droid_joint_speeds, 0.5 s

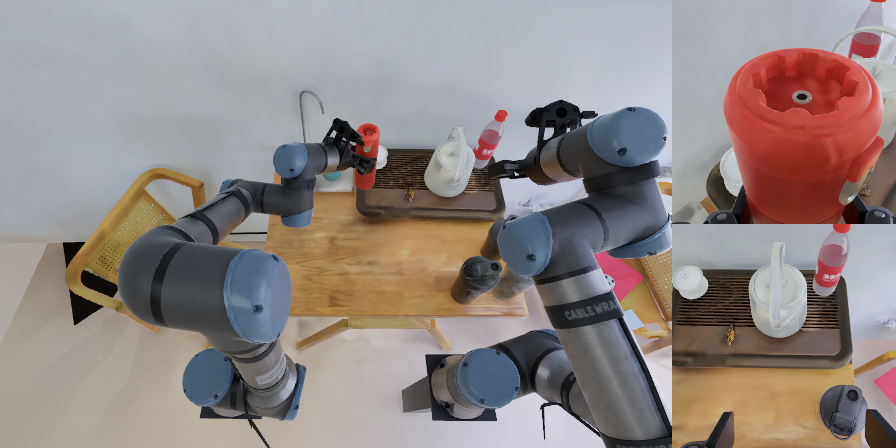R joints -72 -54 -111 -78 82 16, 378 -362 424, 47 0 -88, -1 -100 0, 88. L joints -98 -102 -117 -4 59 25, 582 -58 258, 54 -60 -59, -74 -67 1, 64. Camera -85 1 1039, 49 3 -87, 1 -100 -3

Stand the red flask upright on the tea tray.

[0.00, 0.00, 0.00, 0.00, 0.00, 0.00, 0.00, -0.24, -0.49, 0.50, 0.06, 0.18, -0.17, 0.73]
